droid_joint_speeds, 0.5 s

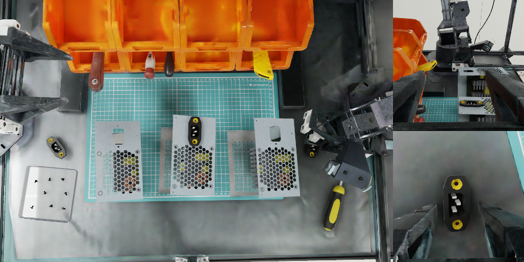R joints 17 -21 71 7 26 -57, -68 -287 36, -13 22 -97, 37 92 16, 40. L joints -2 -55 65 -2 -12 -1, -9 176 341, -4 -100 4, -100 4 4, 56. Camera -161 1 806, 16 -2 -99, -2 -100 2

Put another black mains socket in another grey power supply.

[0.01, 0.04, 0.01, 0.01, -0.05, 0.00, 0.29, 0.00, 0.00, 0.00, 0.00, 0.00, 0.00, 0.00]
